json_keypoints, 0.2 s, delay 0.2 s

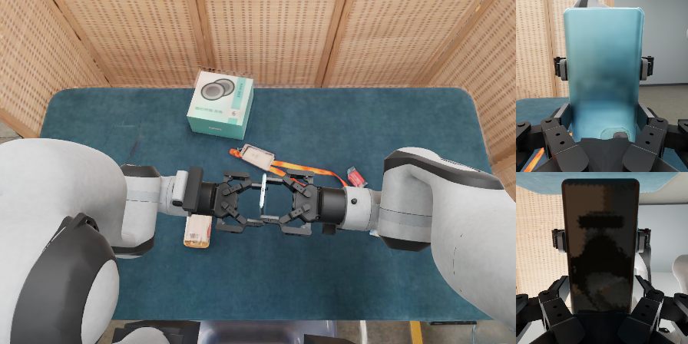R 360 -10 253, 1 100 0, -100 1 0, 72. L 361 2 206, 0 -100 0, -100 0 0, 72. Camera 162 -9 908, 36 4 -93, 10 -99 0
{"right": {"points": [359.2, -129.8, 253.6, 406.2, -10.2, 253.4, 314.4, -9.3, 253.5]}, "left": {"points": [360.7, 121.7, 205.8, 314.7, 1.7, 205.4, 406.4, 1.6, 205.6]}}

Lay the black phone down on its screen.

{"right": {"points": [359.2, -129.6, 253.8, 412.7, -10.0, 253.6, 307.7, -9.1, 253.8]}, "left": {"points": [360.9, 121.7, 205.7, 334.8, 1.7, 205.4, 386.4, 1.6, 205.6]}}
